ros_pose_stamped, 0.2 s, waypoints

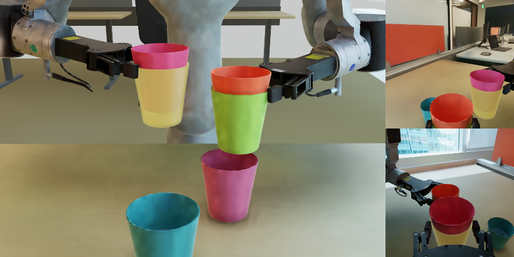R 295 -70 201, 42 90 -14, 91 -42 0, 69. L 322 80 175, 57 -81 -13, -82 -57 -1, 68. Camera 848 -1 305, -94 0 -34, 0 100 0
right_pose: {position: {x: 0.2949, y: -0.0701, z: 0.2010}, orientation: {x: -0.635, y: -0.407, z: -0.554, w: 0.353}}
right_gripper: {position: 0.0689}
left_pose: {position: {x: 0.3225, y: 0.0803, z: 0.1754}, orientation: {x: 0.667, y: -0.349, z: 0.585, w: 0.302}}
left_gripper: {position: 0.0683}

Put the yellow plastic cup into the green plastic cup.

right_pose: {position: {x: 0.2948, y: -0.0701, z: 0.2010}, orientation: {x: -0.635, y: -0.407, z: -0.553, w: 0.353}}
right_gripper: {position: 0.0586}
left_pose: {position: {x: 0.3302, y: 0.0683, z: 0.1473}, orientation: {x: 0.664, y: -0.347, z: 0.587, w: 0.307}}
left_gripper: {position: 0.0572}
